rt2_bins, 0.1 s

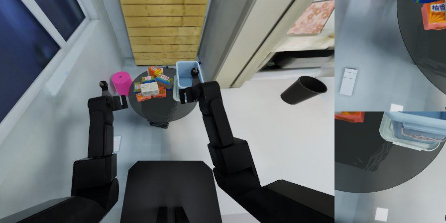R 560 -98 272, 53 11 -84, 21 -98 0, 99. L 540 304 221, 54 15 -82, 26 -96 -1, 99. Base. Camera 218 24 698, 51 0 -86, 0 -100 0

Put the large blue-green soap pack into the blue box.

0 128 128 128 128 128 128 3 128 128 128 128 128 128 2 132 128 128
